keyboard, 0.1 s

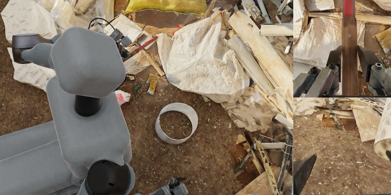R 188 1501 377, 73 58 36, 45 -1 -89, 101. L -87 1596 1121, 43 83 35, 64 0 -77, 23. Camera 1726, 0 88 47, 100 0 0

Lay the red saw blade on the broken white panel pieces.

L> a3 f3 w13 q1 x23
